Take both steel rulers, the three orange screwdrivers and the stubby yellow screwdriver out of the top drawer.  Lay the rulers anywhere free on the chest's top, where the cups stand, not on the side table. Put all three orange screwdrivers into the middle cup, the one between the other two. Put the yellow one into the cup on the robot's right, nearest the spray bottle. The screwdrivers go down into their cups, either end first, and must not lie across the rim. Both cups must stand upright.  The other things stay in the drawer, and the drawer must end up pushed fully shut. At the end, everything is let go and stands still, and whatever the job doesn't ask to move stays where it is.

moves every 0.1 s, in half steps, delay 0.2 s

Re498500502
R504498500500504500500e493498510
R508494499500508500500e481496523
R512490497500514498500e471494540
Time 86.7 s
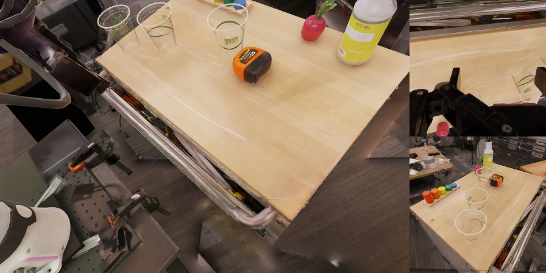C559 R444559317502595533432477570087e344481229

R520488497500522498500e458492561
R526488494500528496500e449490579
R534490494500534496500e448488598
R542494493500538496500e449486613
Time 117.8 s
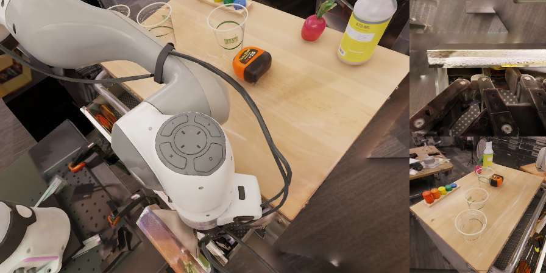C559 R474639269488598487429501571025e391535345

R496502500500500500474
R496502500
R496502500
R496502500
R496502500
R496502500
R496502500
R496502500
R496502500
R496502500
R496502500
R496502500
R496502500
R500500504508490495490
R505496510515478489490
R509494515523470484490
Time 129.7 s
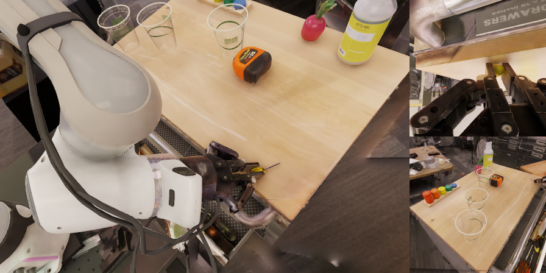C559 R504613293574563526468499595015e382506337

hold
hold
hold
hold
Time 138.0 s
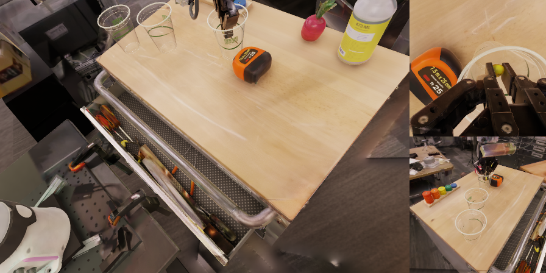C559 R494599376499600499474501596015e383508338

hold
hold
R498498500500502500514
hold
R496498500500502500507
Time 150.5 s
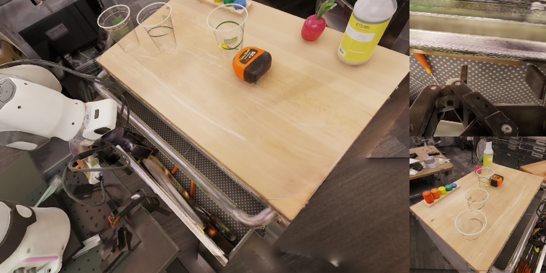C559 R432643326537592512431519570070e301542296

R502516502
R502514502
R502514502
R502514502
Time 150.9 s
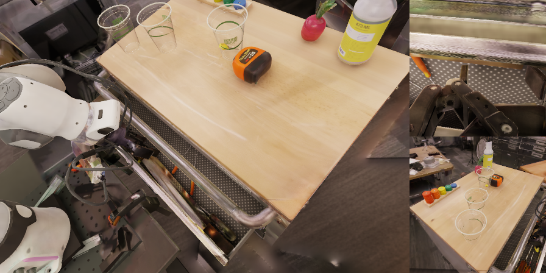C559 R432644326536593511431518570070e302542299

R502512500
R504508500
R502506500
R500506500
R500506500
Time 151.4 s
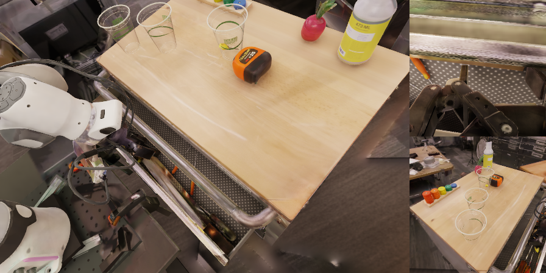C559 R432645326535593510431519570070e302542300

R502504498
R506504496
R509504491
R513502489
R515502485e514492527
R517502483e514492527
R517502483
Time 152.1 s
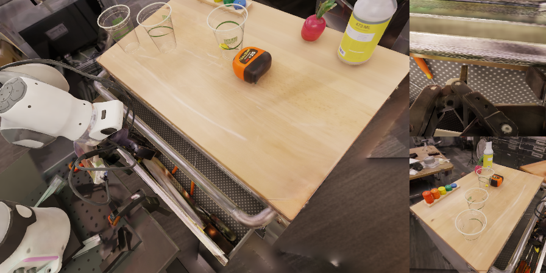C559 R434645325536593510431519570070e303542302

R517504481
R515504483
R515504481e516494527
R515504479e516496529
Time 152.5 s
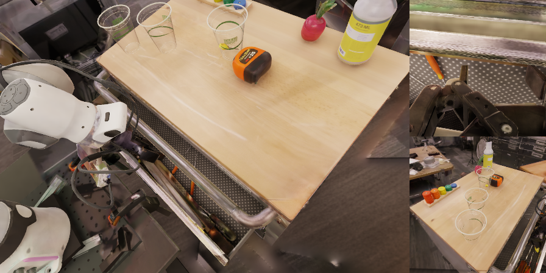C559 R436645323536593508431521569070e305542305

R517504477
R515504477
R515504477500500502500
R515504477e518496529
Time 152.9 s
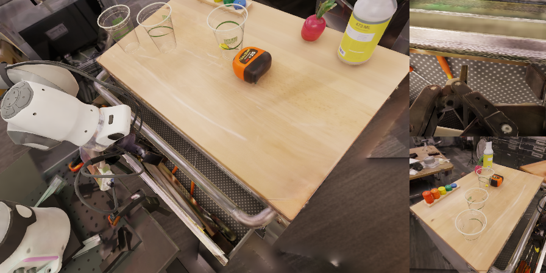C559 R439645321536593508431521569070e307542308

R514504475e520498531
R500500500
hold
R494500504
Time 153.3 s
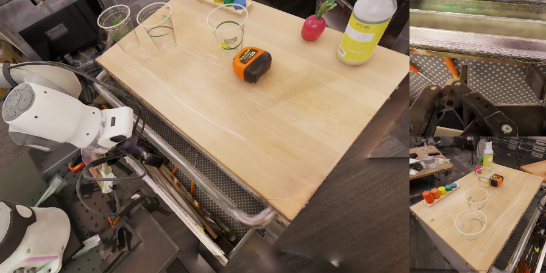C559 R440645319536593508431521569070e308542310

R492500507
R492500507
R486498505
R482498505504500502500
R478498499501502508500
R476500494495502512500
R479502491493504512500
R485504489497504512500e524460527
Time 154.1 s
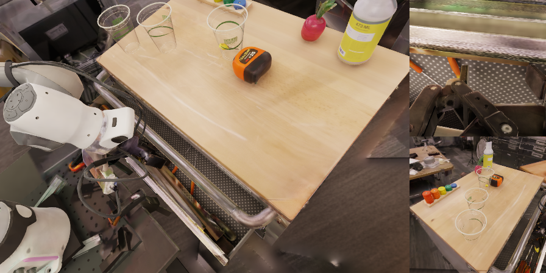C559 R440645319536593507430522568070e309541312

R491504489501506510500e524468527
R495504488501506508500
R499504486500504506500
R501504486
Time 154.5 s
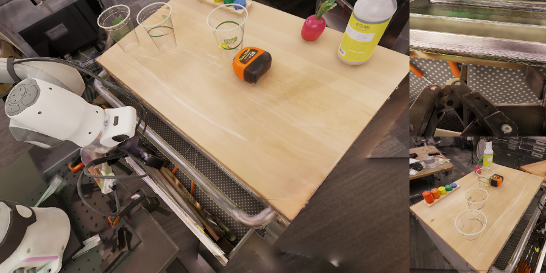C559 R440645317533594504431521569070e311538314

R503502484
R507502482
R509502479498500506500e524492527
R511502477e526494528
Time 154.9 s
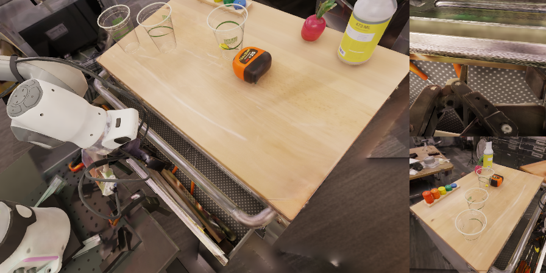C559 R441645316532595504431521570070e313537316

R512502475
R513502477
R511502479
R511502479
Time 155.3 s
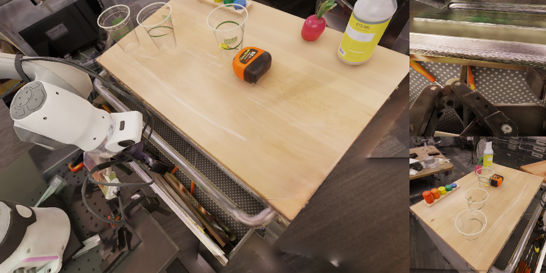C559 R443645313531595503431520569070e315537319

R507502484e517498517
R507502484e517498517
R509502483
R507502486
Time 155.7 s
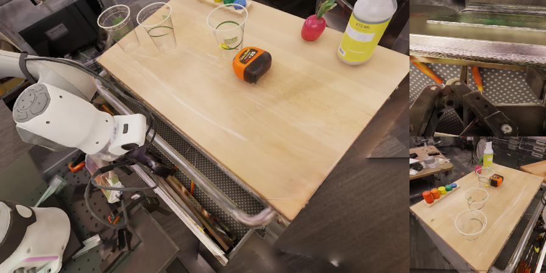C559 R445645311530595503431520569070e318537322

R507502488
R505502492
R503502492
R503500492
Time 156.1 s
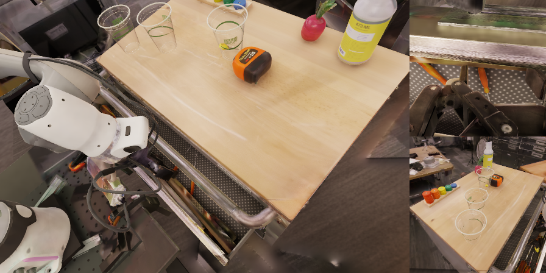C559 R445645310530595503430520569070e319537323

R503500492
R503500492
R503500492
R503500492
R503500492
R505496492
R508492493504500498500
R512490497509498491500
R516488501517498485500
R520488503521496479500
R522488503523496477500
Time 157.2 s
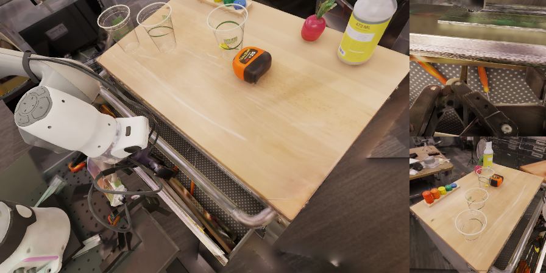C559 R446645311531595505430519569070e319537323

R524488504520494473500e479524481
R524486506520494473500e477526479
R520486503515496477500
R518486503515496479500
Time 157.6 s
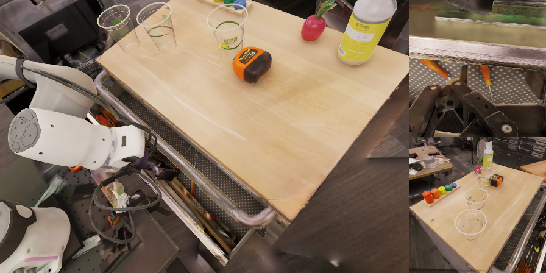C559 R449645313540590518430517570070e318539323

R518488505515496479500
R514490505509496483500
R508494503503496488500e489510489
R506496504499498492500e491506491
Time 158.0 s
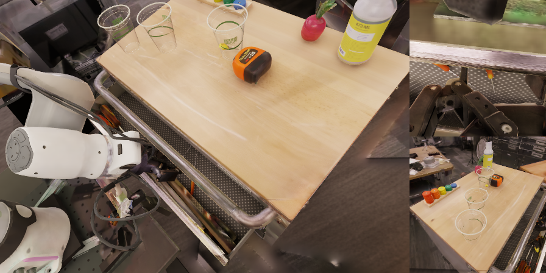C559 R450644314546586525431517570070e318541322

R504496502499498492500
R504496502502500494500
R504496502502500494500
R504496502502500494500
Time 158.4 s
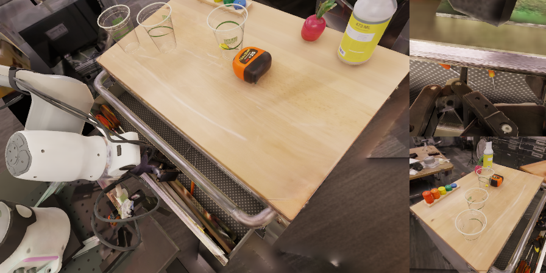C559 R451644314546585525430518569070e317541322

R504496502502500494500
R502496502
R502496502
hold
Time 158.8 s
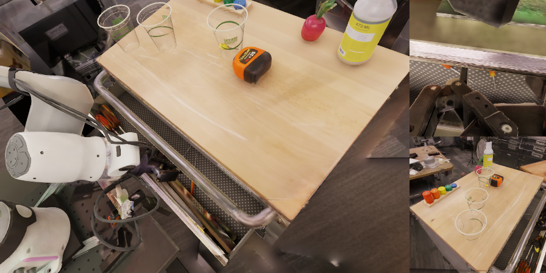C559 R451644314547584525431518570070e317541322

hold
hold
hold
hold
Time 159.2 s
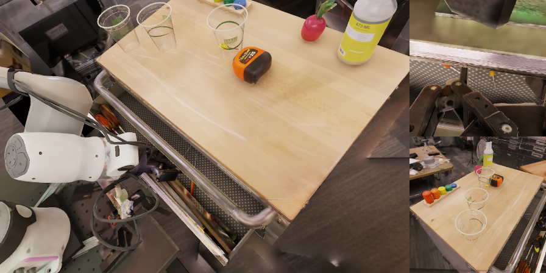C559 R451644314548584526431519569070e317542321

hold
hold
hold
hold
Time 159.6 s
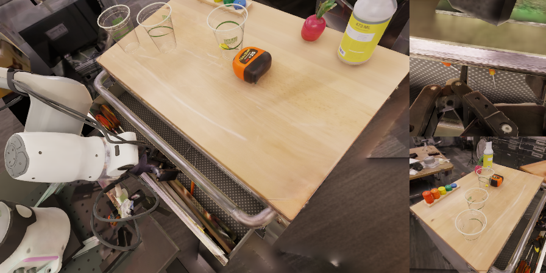C559 R451644314548584526430519569070e316542321

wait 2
R492498503498502502500
R484496507496502504500
R474496508493504508500
R466494508487504515500
R462494506483506519500
R460494503481508523500
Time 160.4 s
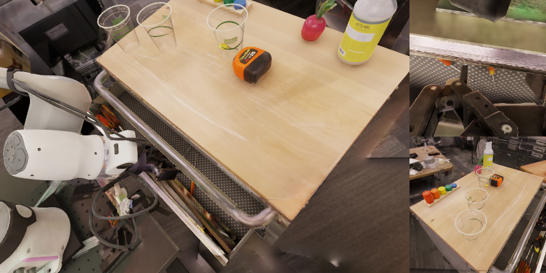C559 R450644314548585523430521569070e316541320

R462498494482510525500e544402527
R465500490482510527500e554402533
R473502492487510523500
R479506489487510523500
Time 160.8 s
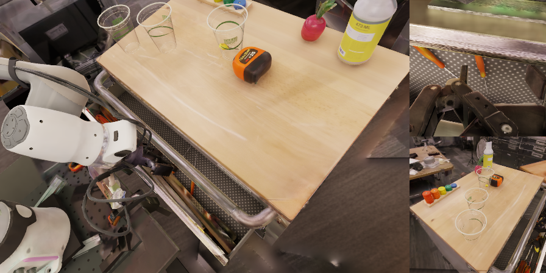C559 R447643314541590513430522568070e316536320

R481508487485510523500
R485512491487510519500
R490514497493508514500
R492510501497506510500e544458525
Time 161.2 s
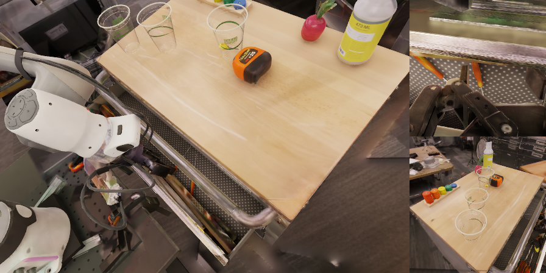C559 R444644312534594505430522568070e320530323

R494506498499506508500e537462520
R492504499499504508500
R492504499499504508500
R492504499499504508500
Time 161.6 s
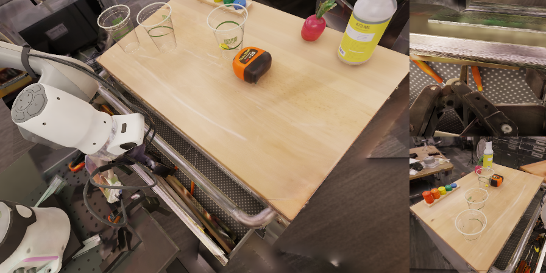C559 R444645312532595503430521568070e323528325

R492504499501504508500
R492504499500504506500
R492504501500502506500
R492504501
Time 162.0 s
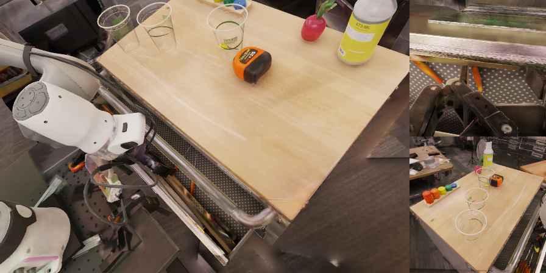C559 R444645312530595502431520569070e324526326

R492504501
R494504502
R496502502
R496502502
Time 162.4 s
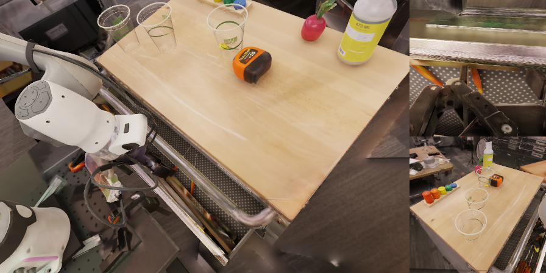C559 R444645311528596501432519570070e327524327

R496502500
R492500499496498504500
R488498495491500509500
R491498489491500511500
R497500486493504508500
R507498484496506506500
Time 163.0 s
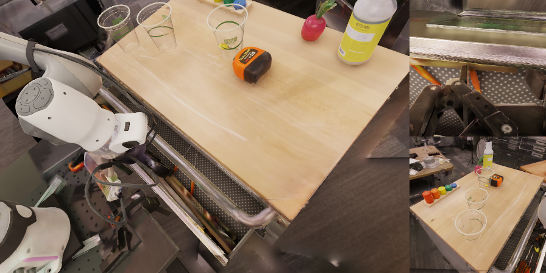C559 R442645311526596499430520568070e328523327

R513498483498506504500
R517498483500506502500
R521498483
R521498483e517512517
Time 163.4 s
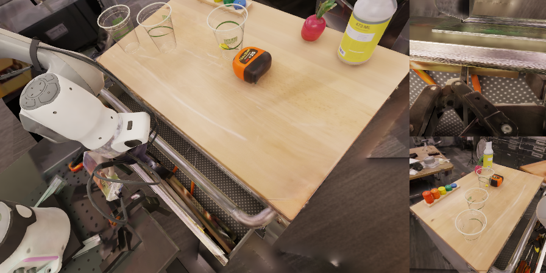C559 R442645309523597496429520568070e330521328

R523498482e517514517
R521498487
R519498489
R519496489
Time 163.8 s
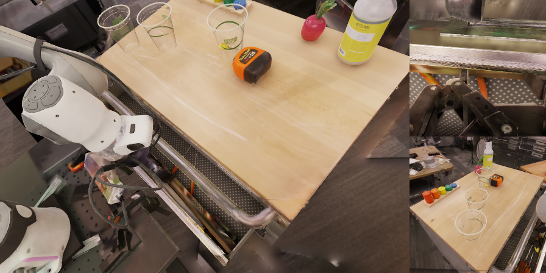C559 R443645308522597496430518569070e332521330

R519496489
R519496489
R519496489
R519496489
R519496489
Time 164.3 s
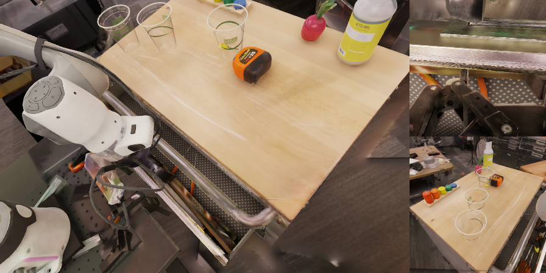C559 R443645308522598497430518569070e333520330

R519496489
R519496489
R521492489500500494500
R523488486501500492500
R527486490509498485500
R532484494515496481500
R536484496518496475500
R534486494516496473500
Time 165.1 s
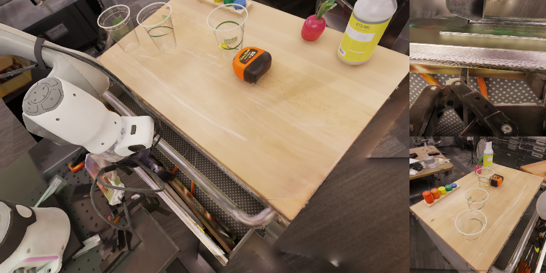C559 R444645309523597499430517569070e333520330

R527488488511496477500
R527486488509494477500e463544490
R529486490510494475500e461550488
R532486492514494473500
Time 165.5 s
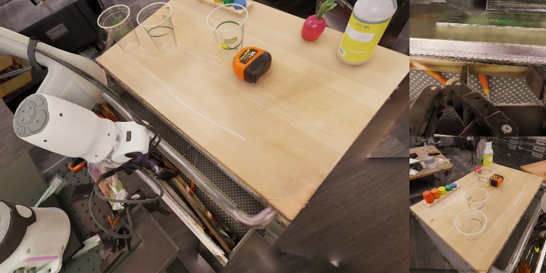C559 R446645311530595509431515570070e332521330

R532486494514494471500
R526488494509494477500
R518490497505494486500
R514492497501494490500
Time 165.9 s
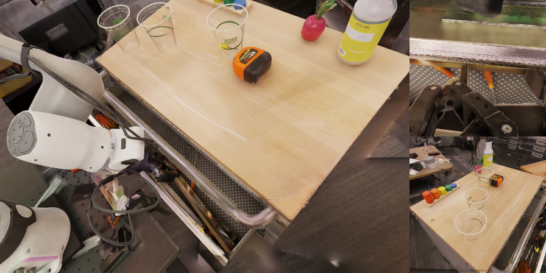C559 R449644311539591516432516571070e331524330

R512492497501494492500
R510492497501496492500
R510492497502496494500
R508494495502496494500
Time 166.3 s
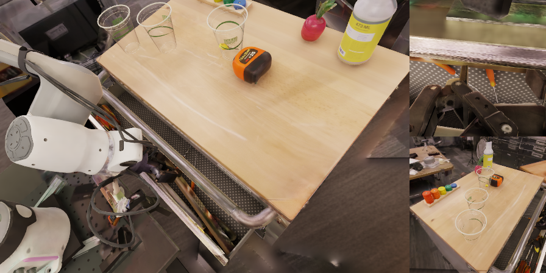C559 R450644311541589517431518571070e329526329

R506494496
R504496498
hold
hold
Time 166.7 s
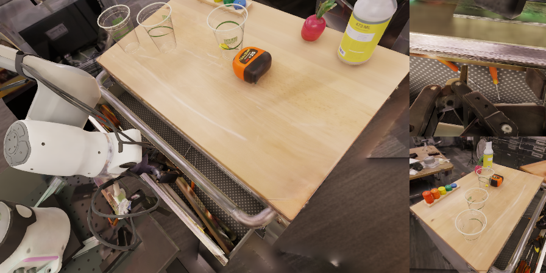C559 R451643311543588519430519569070e326529328

hold
hold
hold
hold
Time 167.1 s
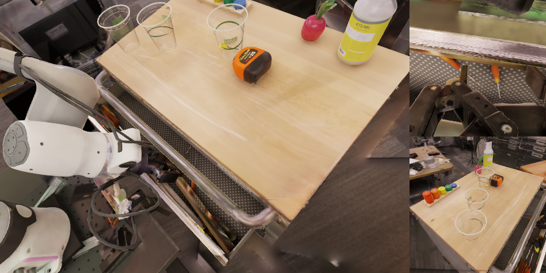C559 R451643311544588519430520568070e325531328

hold
hold
hold
hold
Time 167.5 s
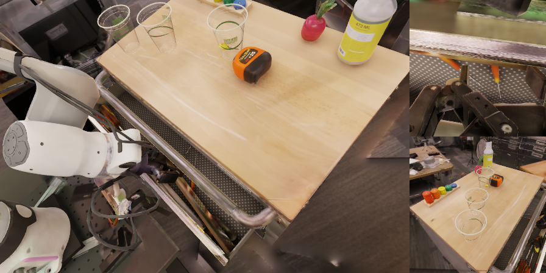C559 R451643311544588519431520569070e325531328

hold
R490498505
R485496509498500502500
R475496512494502506500
R471494512489502509500
R477490512490502505500
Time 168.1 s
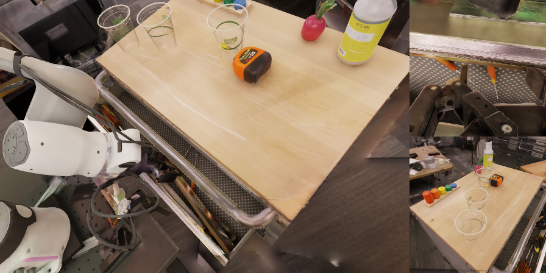C559 R450643312542588520430518570070e325529327

R477490514488502507500
R479492509486502507500e518444493
R480494507485504509500e524444496
R488498507487504509500
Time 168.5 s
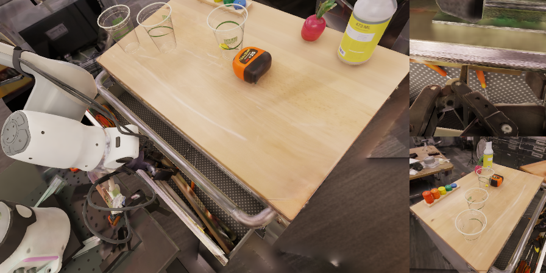C559 R445644312537592515430517570070e326524326

R494502504487504509500
R502506502488504505500
R510508499490502503500
R512504501494502500500
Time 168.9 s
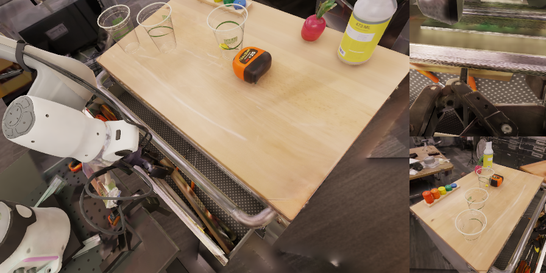C559 R443644313533594510430517569070e328520326

R510502499494500498500e521490511
R508500499494500498500
R508500501494500496500
R508500501494498496500
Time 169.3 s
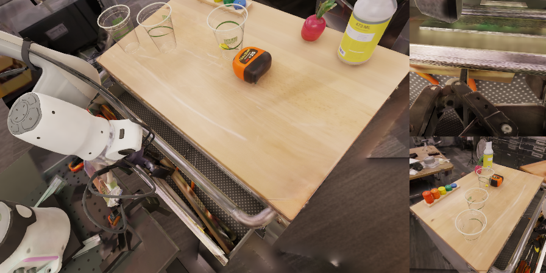C559 R443645313531595508431517570070e330519328

R506500500494498496500
R504502500
hold
hold
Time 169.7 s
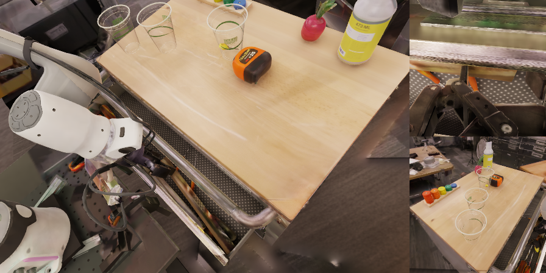C559 R444645313532594507431518570070e331518328

hold
hold
hold
hold
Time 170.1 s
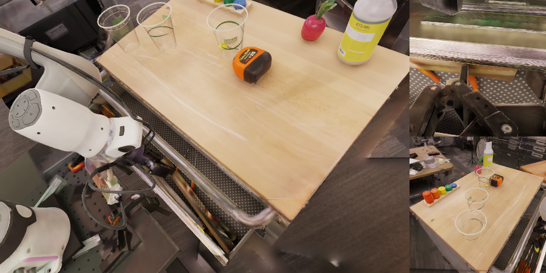C559 R444645313533594506431519570070e332518328

R506502496
R510500493
R513500489500498500500
R515500487
R517500485
R517500487
R517498489
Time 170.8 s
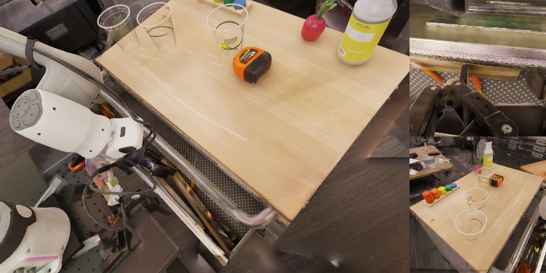C559 R445645312533594506431520570070e333517329

R517498489e513510513
R515498491e513508511
R519498487
R525498482
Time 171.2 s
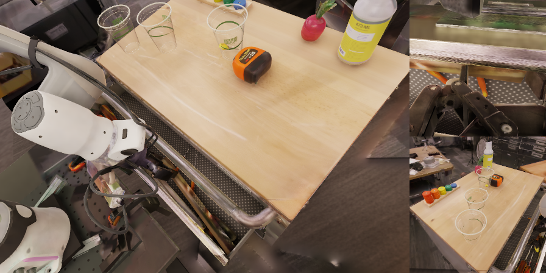C559 R446645311533594506431520570070e334517330

R525498480
R523496480
R523496480
R523496480
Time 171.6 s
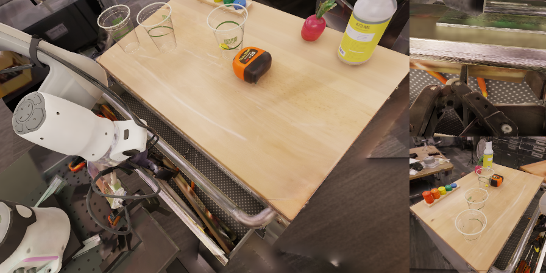C559 R446645311532595507430518570070e336517330

R523496480
R523496480
R523496480
R523496480
R523496480
R519492477498500496500
R514486475494502498500
R510482471490504499500
R506478470488506501500
R502474468484506503500
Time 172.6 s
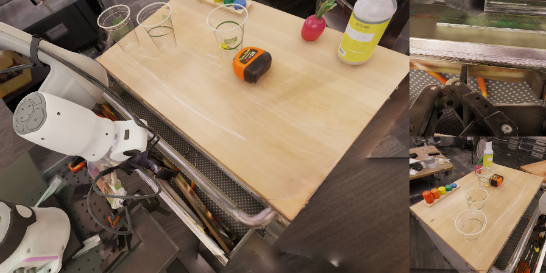C559 R446645311531595506430518569070e336516330

R500468470480506503500
R500466472476506504494e521450487
R500466472476504504494e521450485
R500468472476504506493
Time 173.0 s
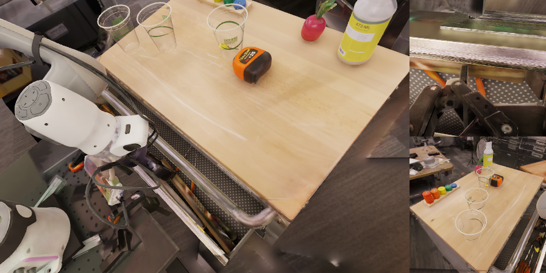C559 R444644309527596499429521567070e337513330

R502470466476506506500
R502474468476506506495
R504474468476506506500
R504476470476506506495
